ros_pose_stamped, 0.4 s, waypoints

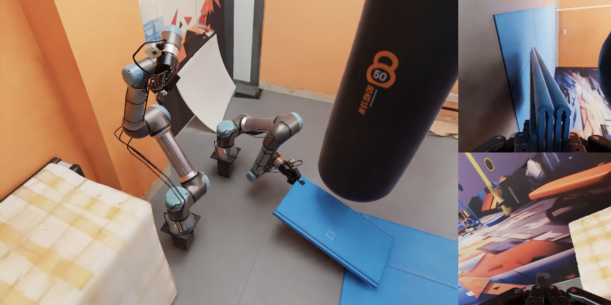R 87 -411 1055, 33 -88 -33, -86 -13 -49, 0. L 544 198 219, 85 -48 -22, 20 -8 98, 33. Camera 614 -1097 1570, -29 69 -67, 92 39 0
right_pose: {position: {x: 0.0866, y: -0.4110, z: 1.0548}, orientation: {x: 0.519, y: -0.630, z: 0.546, w: 0.189}}
right_gripper: {position: 0.0000}
left_pose: {position: {x: 0.5439, y: 0.1979, z: 0.2191}, orientation: {x: 0.668, y: 0.403, z: 0.310, w: 0.543}}
left_gripper: {position: 0.0327}

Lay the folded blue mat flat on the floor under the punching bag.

right_pose: {position: {x: 0.0866, y: -0.4110, z: 1.0548}, orientation: {x: 0.519, y: -0.630, z: 0.546, w: 0.188}}
left_pose: {position: {x: 0.5348, y: 0.2882, z: 0.1973}, orientation: {x: 0.647, y: 0.429, z: 0.346, w: 0.526}}
left_gripper: {position: 0.0004}
